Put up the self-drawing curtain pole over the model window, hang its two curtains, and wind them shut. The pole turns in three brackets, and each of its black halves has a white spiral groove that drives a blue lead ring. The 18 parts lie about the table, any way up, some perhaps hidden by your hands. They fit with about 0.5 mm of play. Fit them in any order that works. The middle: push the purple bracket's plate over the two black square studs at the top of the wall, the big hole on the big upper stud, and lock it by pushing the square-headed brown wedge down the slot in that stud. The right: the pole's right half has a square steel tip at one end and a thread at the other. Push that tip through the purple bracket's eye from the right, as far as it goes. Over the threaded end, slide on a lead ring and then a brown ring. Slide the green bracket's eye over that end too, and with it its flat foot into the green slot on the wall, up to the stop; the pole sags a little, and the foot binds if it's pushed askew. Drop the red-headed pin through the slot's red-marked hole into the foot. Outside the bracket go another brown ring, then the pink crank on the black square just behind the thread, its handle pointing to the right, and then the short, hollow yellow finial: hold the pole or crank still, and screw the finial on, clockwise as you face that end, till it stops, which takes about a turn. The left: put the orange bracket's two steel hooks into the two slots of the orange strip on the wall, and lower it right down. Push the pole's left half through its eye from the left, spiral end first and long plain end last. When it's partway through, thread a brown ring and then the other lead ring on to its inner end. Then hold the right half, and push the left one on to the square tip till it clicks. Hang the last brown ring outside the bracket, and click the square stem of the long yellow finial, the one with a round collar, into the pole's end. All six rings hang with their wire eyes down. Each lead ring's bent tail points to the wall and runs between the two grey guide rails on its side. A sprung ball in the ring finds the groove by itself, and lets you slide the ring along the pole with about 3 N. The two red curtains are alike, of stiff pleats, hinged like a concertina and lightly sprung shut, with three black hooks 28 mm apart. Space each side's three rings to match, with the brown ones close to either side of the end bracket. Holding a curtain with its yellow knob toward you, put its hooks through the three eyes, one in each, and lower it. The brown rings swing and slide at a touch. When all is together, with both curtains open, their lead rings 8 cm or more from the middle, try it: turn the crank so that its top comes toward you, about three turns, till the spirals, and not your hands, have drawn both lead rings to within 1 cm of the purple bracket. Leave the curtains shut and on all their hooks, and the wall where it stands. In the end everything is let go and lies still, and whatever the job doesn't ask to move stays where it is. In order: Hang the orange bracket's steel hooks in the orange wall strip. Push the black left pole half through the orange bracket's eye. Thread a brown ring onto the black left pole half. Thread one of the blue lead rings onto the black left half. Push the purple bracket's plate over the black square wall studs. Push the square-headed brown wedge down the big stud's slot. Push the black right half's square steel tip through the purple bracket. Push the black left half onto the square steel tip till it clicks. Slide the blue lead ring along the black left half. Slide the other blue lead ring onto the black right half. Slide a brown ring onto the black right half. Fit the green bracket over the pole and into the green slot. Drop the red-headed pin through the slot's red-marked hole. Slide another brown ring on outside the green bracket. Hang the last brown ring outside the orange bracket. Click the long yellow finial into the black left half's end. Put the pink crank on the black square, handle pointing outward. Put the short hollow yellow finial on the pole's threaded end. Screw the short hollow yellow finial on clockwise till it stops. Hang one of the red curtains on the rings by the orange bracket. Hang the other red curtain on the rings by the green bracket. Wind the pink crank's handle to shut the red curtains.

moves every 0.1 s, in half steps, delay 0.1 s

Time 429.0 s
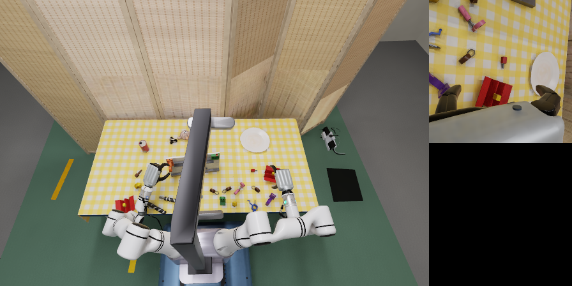C558 R583795378466582546490448585104e608727299 L437792385581537545504419559041e392763308

L442484464489502511494
L441492460481502519494
L450496469483502517500
L452508467483502517500
L451520459481504521500
